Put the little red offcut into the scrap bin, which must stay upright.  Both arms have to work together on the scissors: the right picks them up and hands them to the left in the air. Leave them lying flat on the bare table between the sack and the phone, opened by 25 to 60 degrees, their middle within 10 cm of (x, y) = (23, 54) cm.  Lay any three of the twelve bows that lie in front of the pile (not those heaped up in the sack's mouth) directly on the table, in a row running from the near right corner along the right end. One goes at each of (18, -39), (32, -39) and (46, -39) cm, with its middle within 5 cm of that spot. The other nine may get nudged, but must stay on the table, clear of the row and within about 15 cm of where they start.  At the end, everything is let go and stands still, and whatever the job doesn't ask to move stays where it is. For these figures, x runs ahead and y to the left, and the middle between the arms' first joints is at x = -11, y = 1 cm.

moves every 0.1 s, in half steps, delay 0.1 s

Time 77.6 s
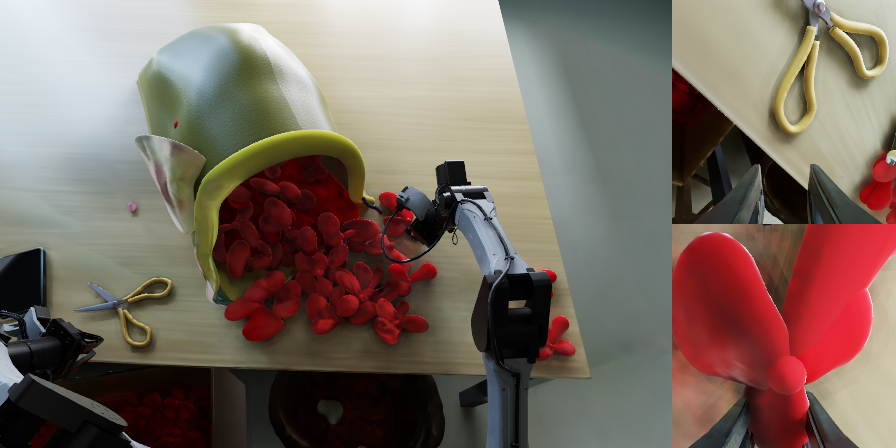C562 R551727367472593522562501578026 L388706295527590534554457572027

R500494500500500500492
R500494500500500500492
R500496500500500500492
R500496500500500500495
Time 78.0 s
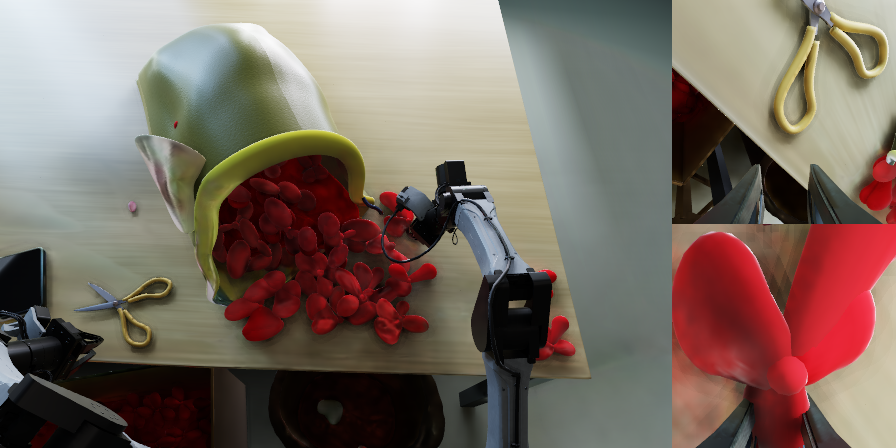C562 R551727367472593522562501578022 L388706295527590534554457572027

R500494500500500500495
R516460499502502499506
R534424496503504501500
R558418499506510501500
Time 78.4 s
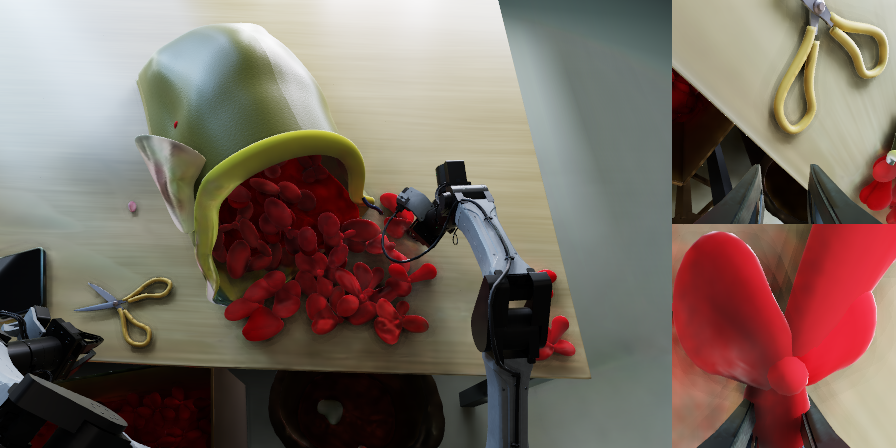C562 R551726365472594517562504578022 L388706295527590534554457572027

R581416507513516501500
R596422512514518500500
R598444501510520500500
R593468494504520499500
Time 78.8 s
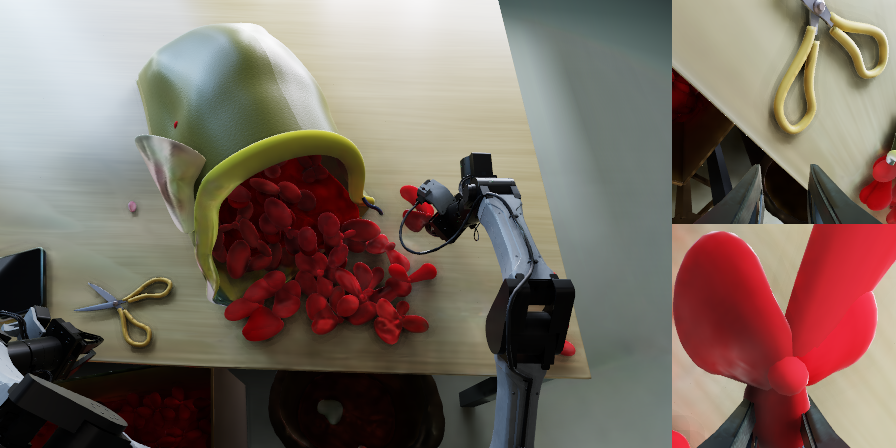C562 R564717366474594524570501572022 L388706295527590534554457572027

R590486486502520499500
R567490488502516499500
R571486490503516501500
R576478494504520499500
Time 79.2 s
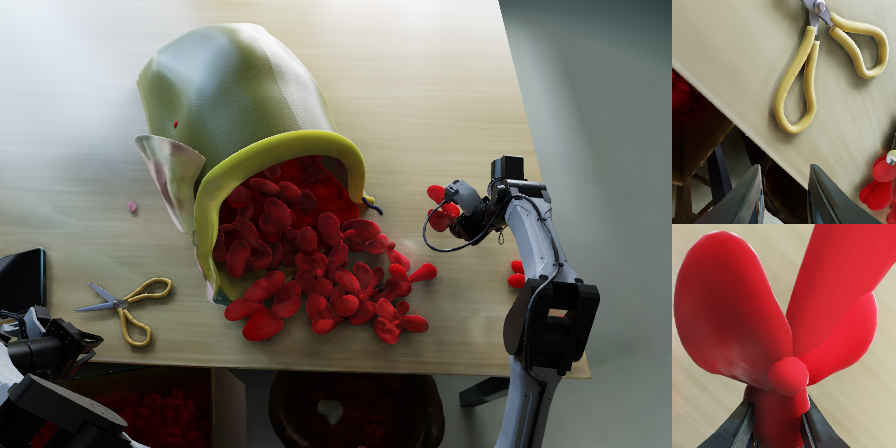C562 R576718364476594524576503565022 L388706295527590534554457572027

R590476493507522500500
R574476495506520498500
R573478493506520498500
R578480493504520499500
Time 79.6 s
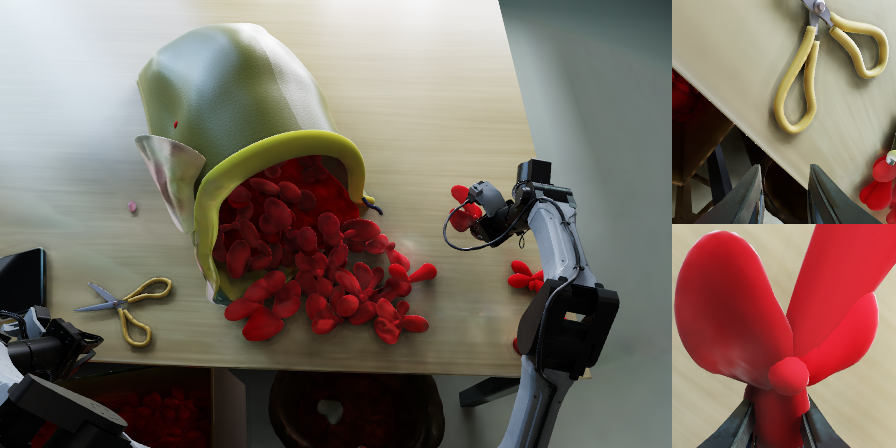C562 R588718363479594527582502557023 L388706295527590534554457572027

R586480491504522499500
R576480494504520499500
R577480495506520498500
R579482499506520498500
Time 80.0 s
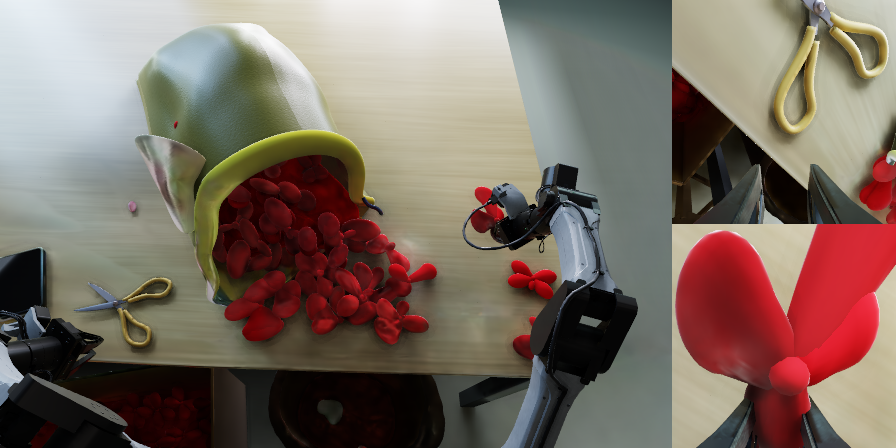C562 R600718361481594529587503549023 L388706295527590534554457572027

R589482499506522498500
R574484502505520497500
R567510498502516499500
R554532497498514501500
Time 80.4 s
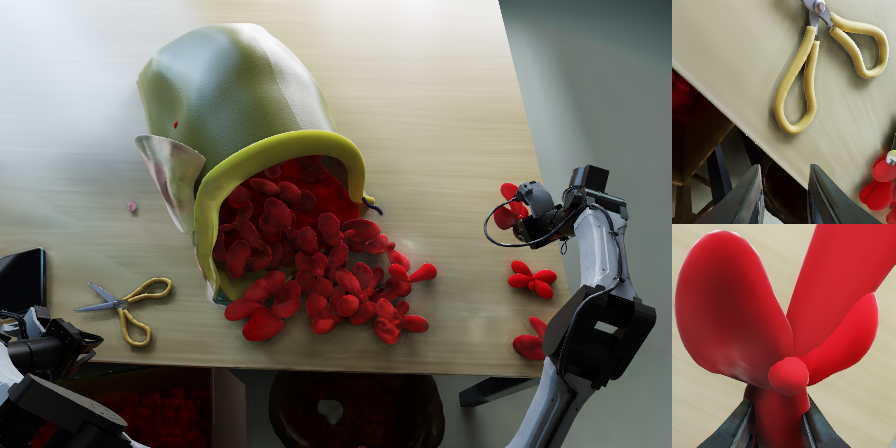C562 R611714360486593534592500540023 L388706295527590534554457572027

R549542497498512501500
R549544497498512501500
R540544499498510501500
R529542500498506501500
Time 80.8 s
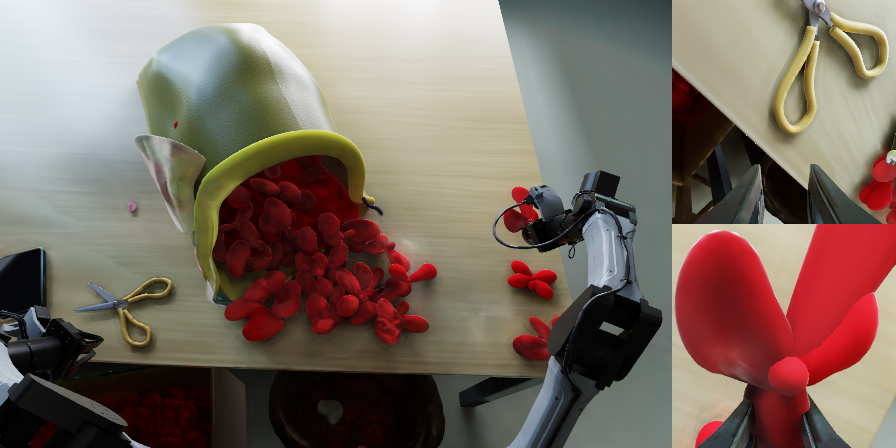C562 R617718359487593534593500536023 L388706295527590534554457572027

R522542500
R519540499
R519542496
R518546495
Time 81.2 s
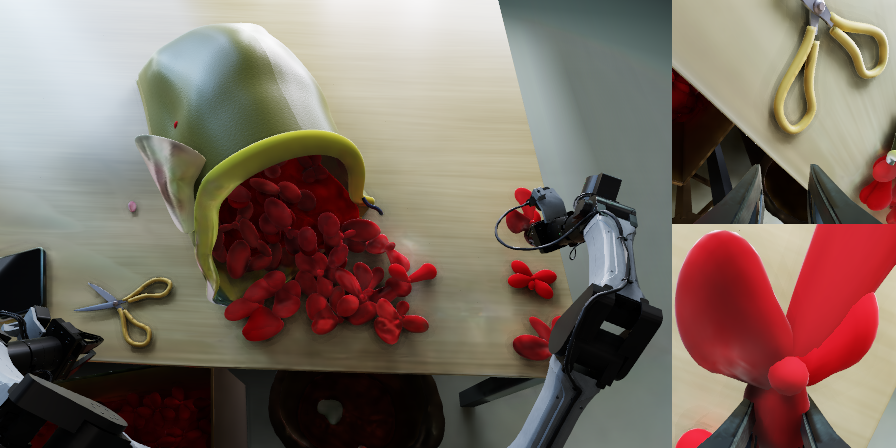C562 R619720360488593535594499535023 L388706295527590534554457572027

R517548493
R513546491495504503500
R510542490
R509538489
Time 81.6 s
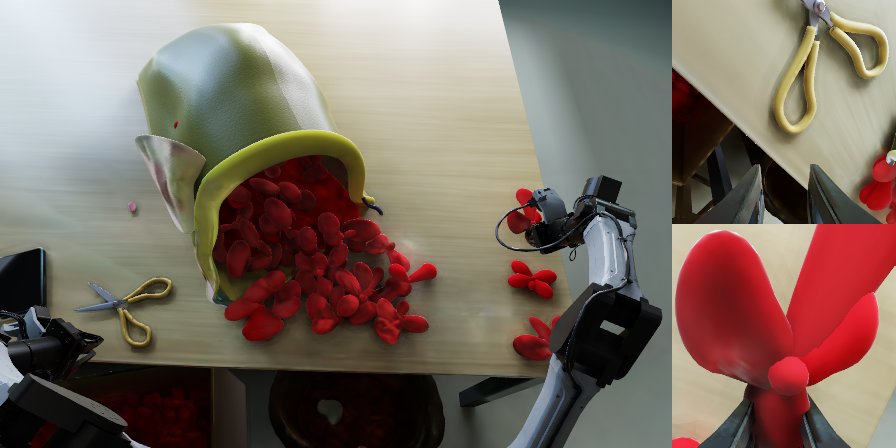C562 R620721361488593536594499535023 L388706295527590534554457572027

R508538487494502502500
R508538487494502502500
R508538487494502502500
R506532488494502502500
